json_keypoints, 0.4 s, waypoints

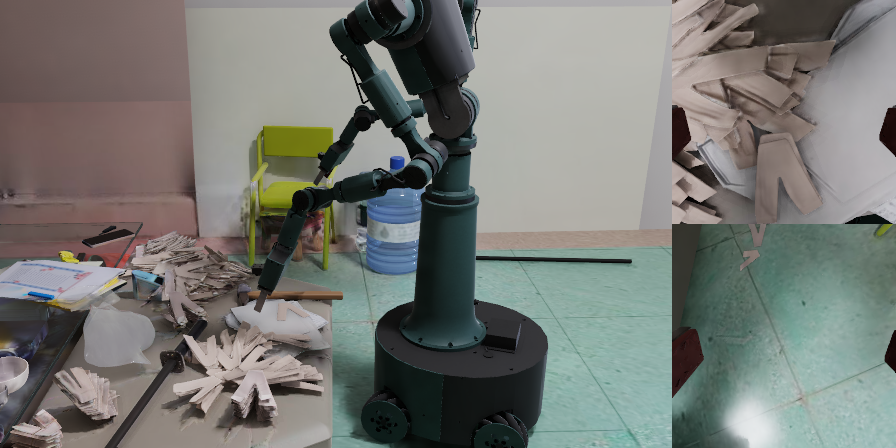R 576 -406 195, 52 -1 -85, -2 -100 0, 86. L 423 416 130, 36 7 -93, 17 -99 -1, 86. Base. Head 31 64. Camera -309 1950 942, 31 -89 -34, -94 -33 0
{"right": {"points": [513.5, -404.5, 297.4, 577.0, -353.2, 194.7, 574.8, -459.1, 195.1]}, "left": {"points": [379.7, 408.1, 242.0, 431.7, 364.0, 129.9, 413.8, 468.4, 130.6]}, "base": [0.0, 0.0, 0.000], "head": [0.550, 1.119]}

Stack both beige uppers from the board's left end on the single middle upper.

{"right": {"points": [513.4, -404.5, 297.3, 576.8, -353.1, 194.7, 574.8, -459.1, 195.1]}, "left": {"points": [325.4, 406.0, 210.8, 366.7, 367.4, 93.7, 331.1, 460.9, 93.1]}, "base": [-0.2, -0.1, 0.000], "head": [0.548, 1.118]}
